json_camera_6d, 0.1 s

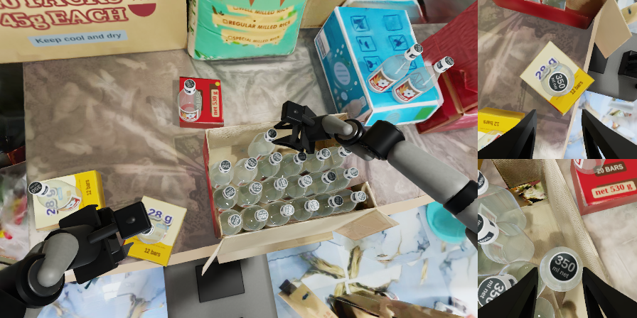R 100 -63 719, -77 7 64, 16 -94 30, 39. L -208 135 501, 23 10 97, 41 89 -18, 40. Camera 822, 17 -27 -95
{"right": {"position": [0.100, -0.063, 0.719], "rotation": [-0.623, -0.334, -0.708, 0.162, -0.940, 0.301], "gripper": 0.039}, "left": {"position": [-0.208, 0.135, 0.501], "rotation": [0.883, -0.442, -0.162, 0.413, 0.892, -0.184], "gripper": 0.040}}

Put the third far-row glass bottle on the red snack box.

{"right": {"position": [0.086, -0.062, 0.731], "rotation": [-0.618, -0.339, -0.709, 0.176, -0.939, 0.296], "gripper": 0.041}, "left": {"position": [-0.208, 0.135, 0.501], "rotation": [0.883, -0.442, -0.160, 0.413, 0.892, -0.184], "gripper": 0.041}}
